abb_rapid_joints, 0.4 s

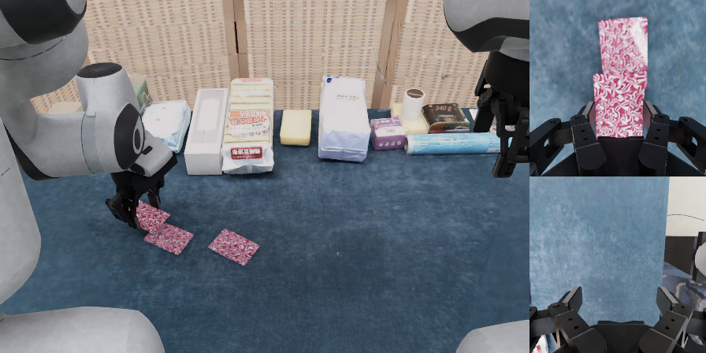R joints 0 -41 0 -153 -1 112 45, 331 -257 323, 0 -1 -100, -100 0 0, 85. L joints 9 18 -1 -141 1 159 80, 474 306 39, -1 0 -100, -88 47 0, 53. Camera -166 14 748, 72 5 -69, 3 -100 -4
T_ROB_R: MoveAbsJ [-0.4,-41.0,-0.4,-152.7,-0.8,112.0,44.9], vmax, fine, tool0;
T_ROB_R: g_MoveTo 85.0;
T_ROB_L: MoveAbsJ [8.5,18.2,-1.5,-141.0,0.6,158.7,79.7], vmax, fine, tool0;
T_ROB_L: g_MoveTo 52.7;

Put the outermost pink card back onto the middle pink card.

T_ROB_L: MoveAbsJ [5.0,15.6,-2.0,-146.3,1.3,161.8,74.9], vmax, fine, tool0;
T_ROB_L: g_MoveTo 44.0;
